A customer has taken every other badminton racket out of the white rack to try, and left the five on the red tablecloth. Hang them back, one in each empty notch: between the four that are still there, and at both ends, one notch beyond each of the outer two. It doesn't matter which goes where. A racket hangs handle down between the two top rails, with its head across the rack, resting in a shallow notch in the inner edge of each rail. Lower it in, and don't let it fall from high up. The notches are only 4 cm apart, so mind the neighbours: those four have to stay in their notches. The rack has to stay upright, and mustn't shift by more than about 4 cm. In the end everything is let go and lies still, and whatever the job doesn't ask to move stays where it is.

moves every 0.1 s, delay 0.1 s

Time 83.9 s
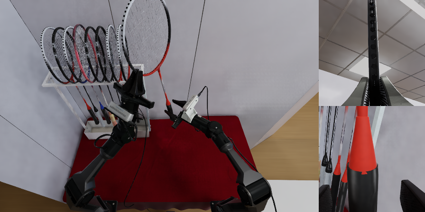C552 R508662377421503562559475577059 L479583349527414544579494439009

R537497479501504500500 L491495495501499499492
R554495473502508500500 L487494495501497500492
R558490478503512501500 L473490491502494501492
R553487485504515501500 L462487489503490502492
R537492494503513501500 L451484485504486504492
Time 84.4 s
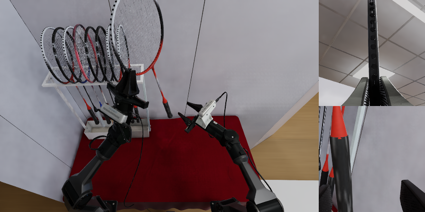C552 R528655368429497571568472567059 L470579346523413542582495444009

R525498500502511500500 L445482480505484505492
R514504504500507500500 L444482477504482505492
R507506505499504500500 L445484476504481504492
R504506504 L447486476503480504492
R503507503 L449487476502479504492
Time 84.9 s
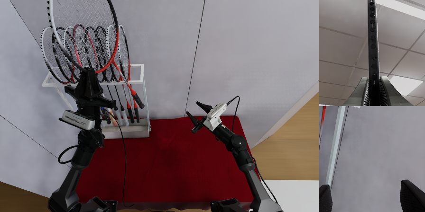C552 R533653367435494576574471561059 L443569334514409538595501468009

R502507503 L452488475502478503492
R502507503 L454488474502478502492
R501505502 L456487471503476501492
R501503502 L457485468503476500492
L460484464505475499492
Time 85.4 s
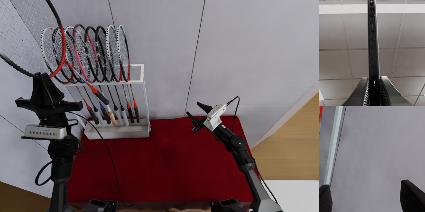C552 R534654368436495577574471560059 L422563321503406535600504502009

L462483462506474499492
L467480458509476498492
L470477455511479497492
L477478461513486497492
L481480469513493497492
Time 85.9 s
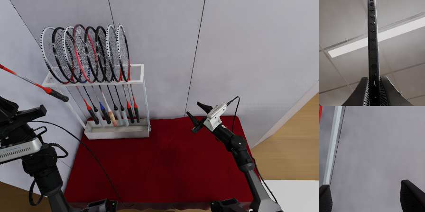C552 R534654368436495577574471560059 L409553297491402515593498538009

L484488488509499497492
L483494505505501497492
L486499514
L489500515
L491501514
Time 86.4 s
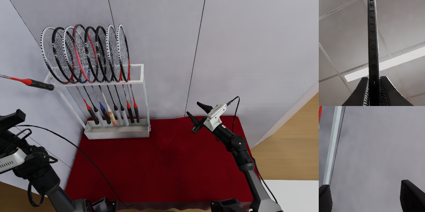C552 R534654368436495577574471560059 L406550291490401504592492538009

L493501512
L493501512
L493501513
L494501512
L496501509
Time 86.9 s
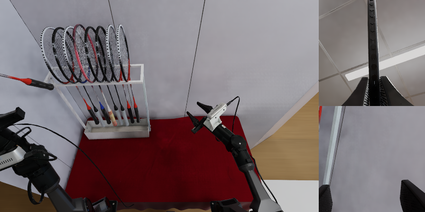C552 R534654368436495577574471560059 L405550293489401504592491538009

L498500505
hold
hold
hold
hold
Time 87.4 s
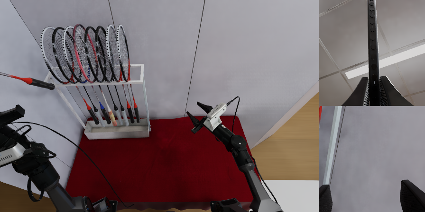C552 R534654368436495577574471560059 L404550294489401504592491538009

hold
L497500499
L495499498502501499492
L486500500505503498492
L478501503507503497492
L467506516507505495492
L461510526507508495492
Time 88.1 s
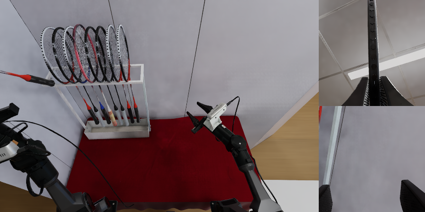C552 R534654368436495577574471560059 L398550295485401500593486534009

L462515536503508496492
L466518542500508497492
L473521549496507499492
L482522548494506501492
L490523548493505504492
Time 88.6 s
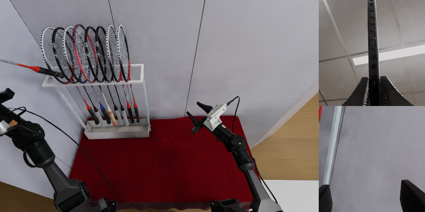C552 R534654368436495577574471560059 L383558316479402505595481524009

L495525549493505505492
L499529553493506507492
L501533557492506508492
L501538559490507508492
L500542560489507507492
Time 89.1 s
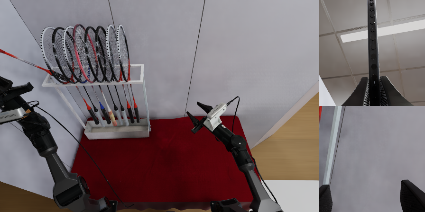C552 R534654368436495577574471560059 L380570339486403519598490518009

L500546558487508506492
L500549556486508505492
L500551552485508505492
L500552549484508504492
L499554546483508504492
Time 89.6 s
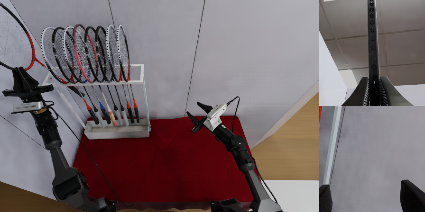C552 R534654368436495577574471560059 L378590362493408539599497510009

L499555543483508503492
L498553538483505502492
L498550535484503501492
L501541525487501501492
L503532517489500501492
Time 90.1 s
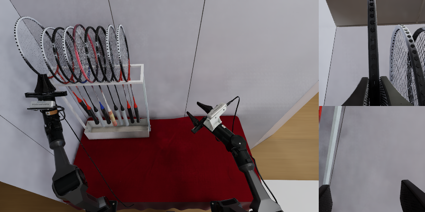C552 R534654368436495577574471560059 L377613381497422562600499503009

L504520508493499502492
L503511503495499502492
L504503498498499502492
L503499495
L503498495
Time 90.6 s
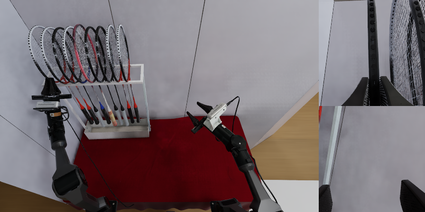C552 R534654368436495577574471560059 L376622385497428569600499503009

L503498495
L503498495
L503498495
L502498496
L501498497
L501498497
L501498498
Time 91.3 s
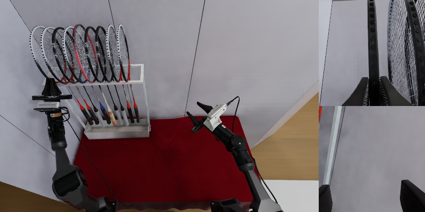C552 R534654368436495577574471560059 L377622385498428570600500503009

L501498498
L500498499
L500498499
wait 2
L500499499500500500520
L500499499500500500520
L500499500500500500515
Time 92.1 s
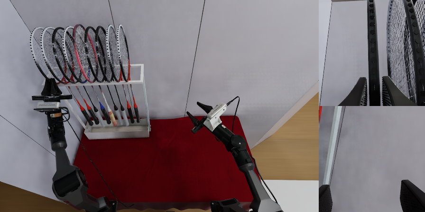C552 R534654368436495577574471560059 L378621384498428569600500503027

hold
L499502502
L499502502
L499502502
L499502496
L498503490497500500500
L499505474494500500500
L500508460491501499500
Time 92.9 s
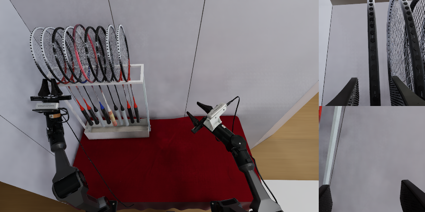C552 R534654368436495577574471560059 L377620381498428570600501504028

L503512453489501498500
L504515452488500498500
L504516464489500497500
L503515476491500497500
L501512490494501497500
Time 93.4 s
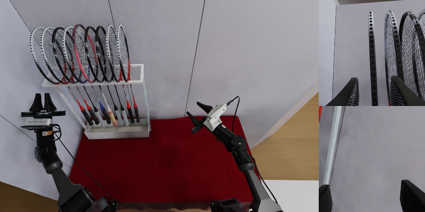C552 R534654368436495577574471560059 L379623361498437578600501504028

L499509498496501498500
L497507501497500498500
L498506501
L498505501
L498505501
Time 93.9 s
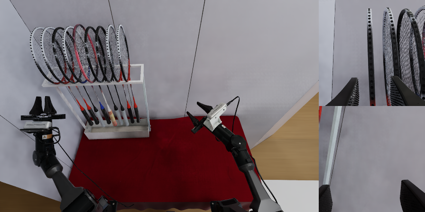C552 R534654368436495577574471560059 L379624360498439579600501504028

L498505501
L498504501
L499502501
hold
hold
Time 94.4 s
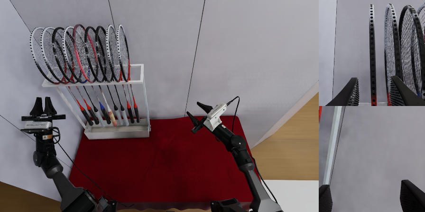C552 R534654368436495577574471560059 L379625361496441580600499504028

hold
hold
hold
hold
hold
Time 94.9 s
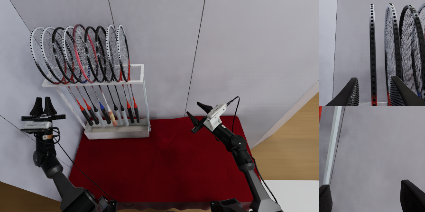C552 R534654368436495577574471560059 L379625361496441580600499504028

hold
hold
hold
hold
hold
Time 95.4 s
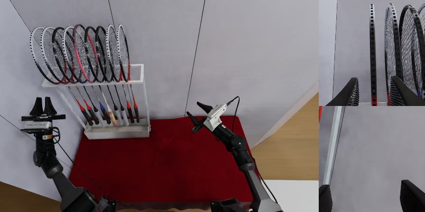C552 R534654368436495577574471560059 L379625361496441580600499504028

done
